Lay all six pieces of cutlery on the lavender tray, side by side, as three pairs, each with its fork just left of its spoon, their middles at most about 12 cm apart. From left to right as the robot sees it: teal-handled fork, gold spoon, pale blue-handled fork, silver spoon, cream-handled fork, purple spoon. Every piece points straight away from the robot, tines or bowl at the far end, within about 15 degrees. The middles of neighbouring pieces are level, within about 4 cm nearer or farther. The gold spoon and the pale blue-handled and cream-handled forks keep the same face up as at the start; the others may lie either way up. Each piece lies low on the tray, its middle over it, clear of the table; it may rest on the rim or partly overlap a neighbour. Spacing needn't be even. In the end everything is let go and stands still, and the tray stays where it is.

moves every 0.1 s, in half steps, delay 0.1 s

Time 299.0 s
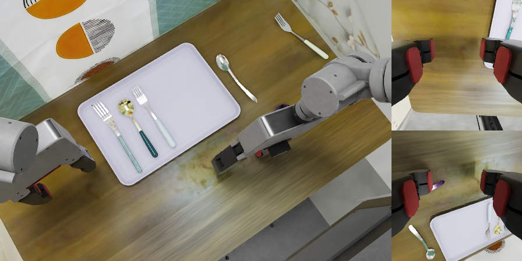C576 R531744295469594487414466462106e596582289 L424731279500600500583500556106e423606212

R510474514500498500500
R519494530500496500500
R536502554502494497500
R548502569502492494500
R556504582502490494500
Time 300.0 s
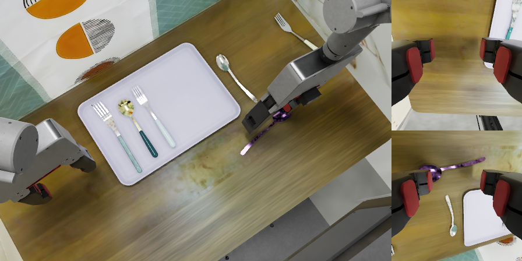C576 R551740324477596487418473449106e601582301 L424731279500600500583500556106e423606212

R531502543502494497500e486514507
R520502531e478516497
R510502514
hold
hold
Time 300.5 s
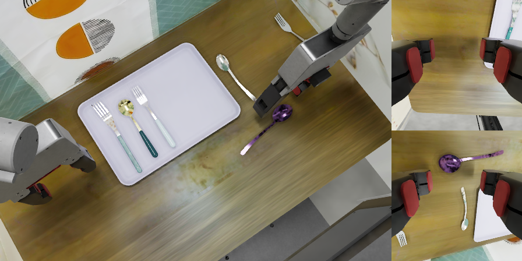C576 R557741333479597487419476447106e600584304 L424731279500600500583500556106e423606212

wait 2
R504502491500490500500
R510504478500482500500
R510502478500484500500
R511502481500484500500e487504487
R510504478500482500500e486506485
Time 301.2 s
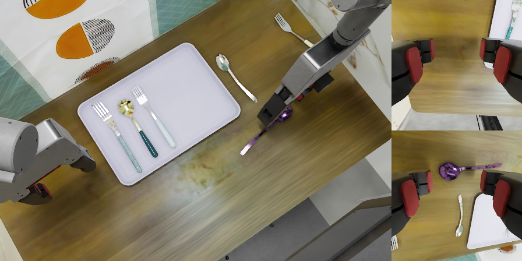C576 R559742329481597485425476438106e600584304 L424731279500600500583500556106e423606212

R509504480500484500500
R504514491500492500500
R501524498
R500518500
R500516500
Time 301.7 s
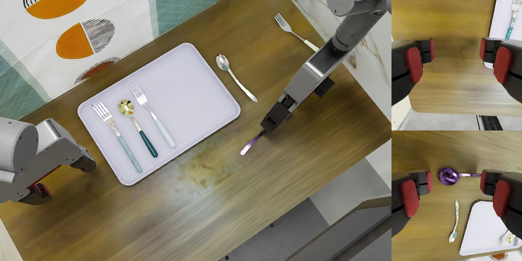C576 R560745326482597483431476432106e598586303 L424731279500600500583500556106e423606212

R500522500
R500520500
R500514500
R500510500
R500506500
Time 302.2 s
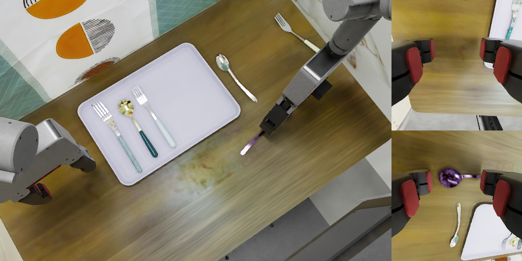C576 R560749326482597484431476432106e596588305 L424731279500600500583500556106e423606212

R497502498
R496500495
R490500490
R486500485
R482500483
